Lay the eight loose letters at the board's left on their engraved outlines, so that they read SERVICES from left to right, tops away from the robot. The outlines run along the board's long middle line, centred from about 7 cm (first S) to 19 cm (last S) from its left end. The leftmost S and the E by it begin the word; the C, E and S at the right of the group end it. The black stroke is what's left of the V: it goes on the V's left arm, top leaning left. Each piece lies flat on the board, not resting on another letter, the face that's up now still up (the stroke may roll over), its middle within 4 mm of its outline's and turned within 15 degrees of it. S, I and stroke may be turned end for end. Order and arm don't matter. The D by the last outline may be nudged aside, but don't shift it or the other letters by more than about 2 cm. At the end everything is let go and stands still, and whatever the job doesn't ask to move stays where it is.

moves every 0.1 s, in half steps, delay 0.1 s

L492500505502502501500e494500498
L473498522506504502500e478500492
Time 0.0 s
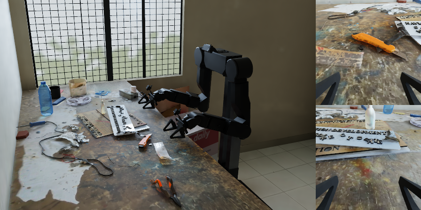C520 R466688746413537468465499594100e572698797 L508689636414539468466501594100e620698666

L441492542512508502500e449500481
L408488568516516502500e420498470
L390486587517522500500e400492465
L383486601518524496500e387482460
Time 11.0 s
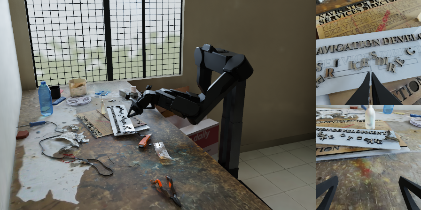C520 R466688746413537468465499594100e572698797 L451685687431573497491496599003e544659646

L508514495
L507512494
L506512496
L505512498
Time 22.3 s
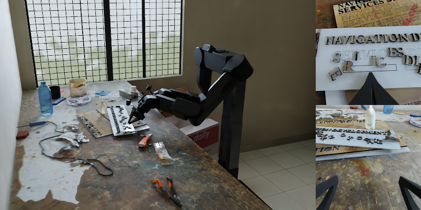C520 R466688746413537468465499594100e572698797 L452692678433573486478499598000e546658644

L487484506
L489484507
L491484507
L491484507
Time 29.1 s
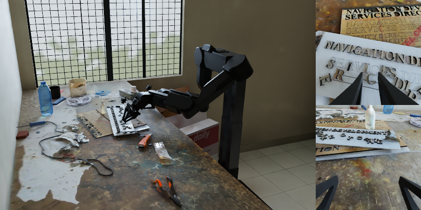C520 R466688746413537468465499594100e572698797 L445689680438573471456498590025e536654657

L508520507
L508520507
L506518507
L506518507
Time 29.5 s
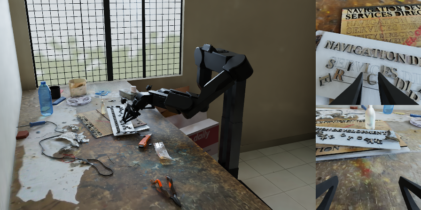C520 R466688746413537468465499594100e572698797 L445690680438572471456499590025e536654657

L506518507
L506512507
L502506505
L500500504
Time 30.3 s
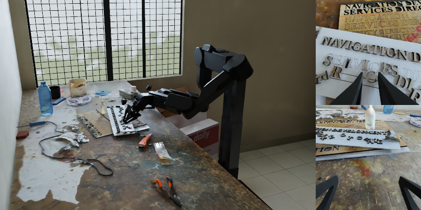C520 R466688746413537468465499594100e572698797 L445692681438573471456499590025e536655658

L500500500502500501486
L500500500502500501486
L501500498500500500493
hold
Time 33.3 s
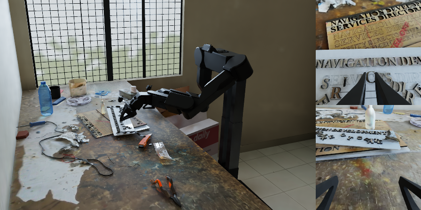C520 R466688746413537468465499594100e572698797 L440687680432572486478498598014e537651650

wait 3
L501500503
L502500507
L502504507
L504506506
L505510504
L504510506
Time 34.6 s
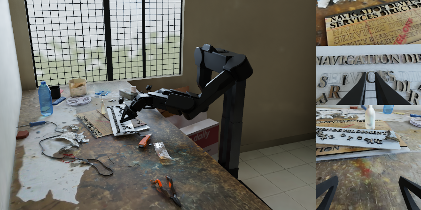C520 R466688746413537468465499594100e572698797 L441690680433572485477498597014e538652650

L499500508
L499498508
L499498508
L499498508
L499498508
L500498506
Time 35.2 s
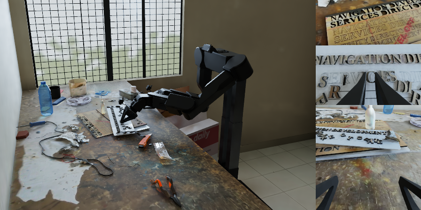C520 R466688746413537468465499594100e572698797 L441690680433573485477498597014e538652650

hold
hold
hold
L499500502500500500514
L499500502502500501511
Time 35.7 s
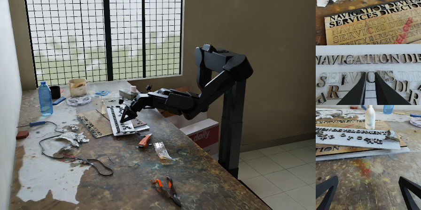C520 R466688746413537468465499594100e572698797 L441690680433573485477498597017e538652651

L499500502502500501505
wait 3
L497492497499500502500
L493486495
L491478496499500504500
L488470493498500506500
L490466486
L493462478
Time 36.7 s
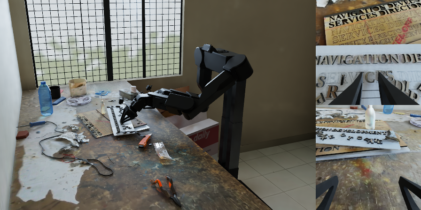C520 R466688746413537468465499594100e572698797 L441690681432572485477498597025e538652651

L500468461499500502500
L507476447
L509482431500498500500
L509486441
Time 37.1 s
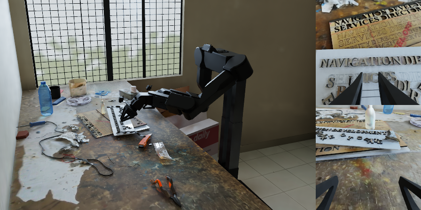C520 R466688746413537468465499594100e572698797 L441687677432572486478498598025e538651647

L505484459
L504488474
L505496476
L506498472
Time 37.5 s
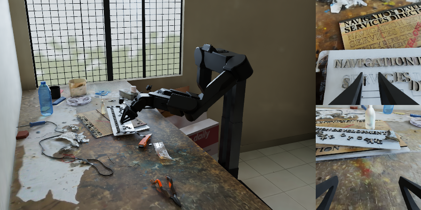C520 R466688746413537468465499594100e572698797 L442687671432572486478498598025e541651643

L504504478
L503510486
L504512491
L504510491
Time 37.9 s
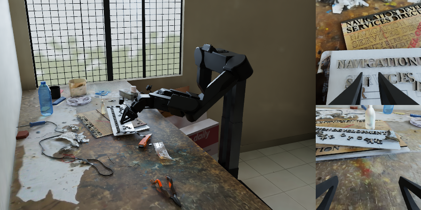C520 R466688746413537468465499594100e572698797 L443687670432572486478498598025e542651642

L502508494
L501506492
L502504490
L500504487
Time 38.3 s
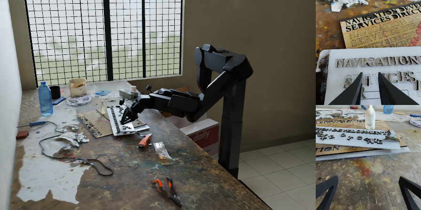C520 R466688746413537468465499594100e572698797 L443688670432572486479498598025e542652642

L502502488
L502502488
L502502488
L501500492
L500500494
L500502494
L500500494
L500500494
L500500494
L500500494
L500502494
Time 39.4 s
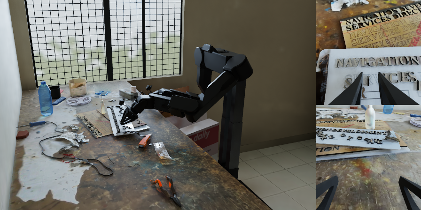C520 R466688746413537468465499594100e572698797 L443688670432572486478498598025e542652642

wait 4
L500500504
L500502506
L501504509
L500508511
L502512511
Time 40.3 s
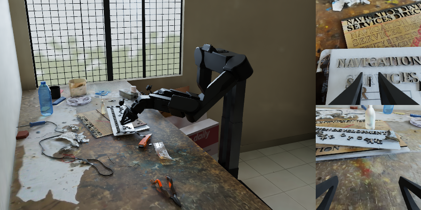C520 R466688746413537468465499594100e572698797 L443689669432572486478498598025e542652642

L502516511
L502516511
L501514509
L500508511
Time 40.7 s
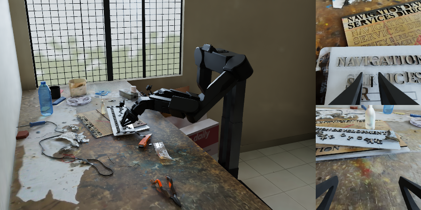C520 R466688746413537468465499594100e572698797 L443691668432572485477498597025e543653642

L500504513
L500500513
L500500513
L501500509
L502502507
L500500506
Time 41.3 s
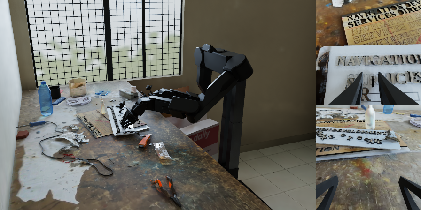C520 R466688746413537468465499594100e572698797 L443692668432572485477498597025e543653642

L500498506
L500498506
L500498506
L500498506
L498498506
L499498504
L499498504
hold
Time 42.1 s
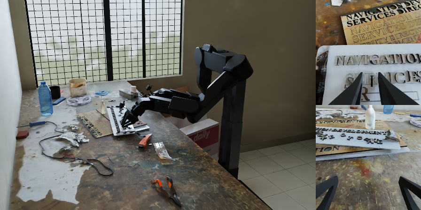C520 R466688746413537468465499594100e572698797 L443692669432572486477498597025e543653642

hold
L499498502500498500475
L499498502500498500475
L499498502499500502490
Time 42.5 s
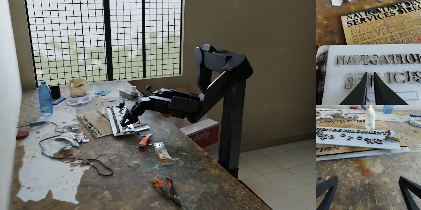C520 R466688746413537468465499594100e572698797 L443692669432572486477498597007e543653642

hold
L501502496
L502502494
L498494495
L494486493499500502497
L488478491499500504497
L486472491498500506497
L485468488498498506497
L486468491
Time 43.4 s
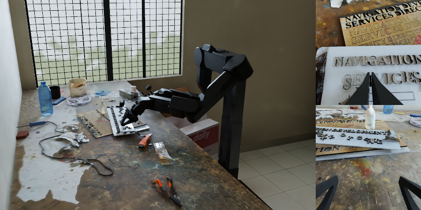C520 R466688746413537468465499594100e572698797 L443691669431571486478498597003e542653643

L490472492499496504497
L492472493499492502497
L494476500500482500497
L490474509497476501497
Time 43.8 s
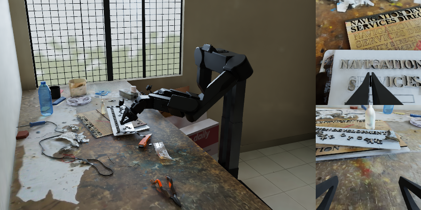C520 R466688746413537468465499594100e572698797 L442688667432571481472498596003e541651643

L490482522501476498497
L492488514501472498497
L494492504499472497497
L497496503499474497497
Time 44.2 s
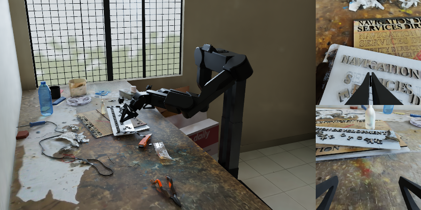C520 R466688746413537468465499594100e572698797 L442686670438572469453498588003e536650652

L495496502498480499497
L493500502498486499497
L495502496498492499497
L493502495
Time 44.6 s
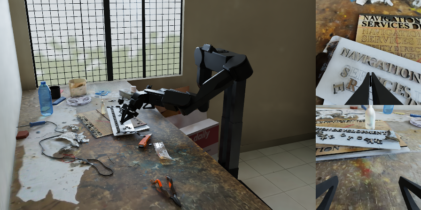C520 R466688746413537468465499594100e572698797 L442688672444574462443499582003e533649658

L494500493
L496502499
L496502505
L496500505
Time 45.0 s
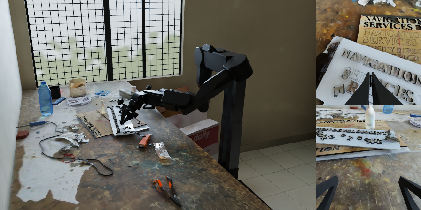C520 R466688746413537468465499594100e572698797 L442688670444573461442499582003e533649659

hold
hold
hold
hold
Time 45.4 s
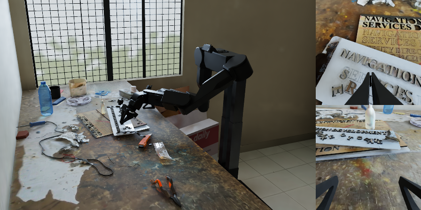C520 R466688746413537468465499594100e572698797 L442689671444573461442499581003e533649660

hold
hold
hold
hold
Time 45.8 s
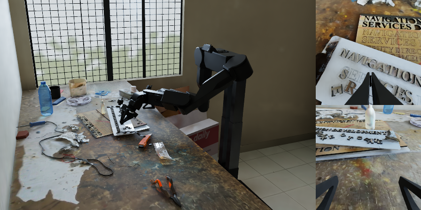C520 R466688746413537468465499594100e572698797 L442689671444573461442499581003e533649660

hold
L501500503
L502502507
L500506511
L502512511
L505518504
L507522498
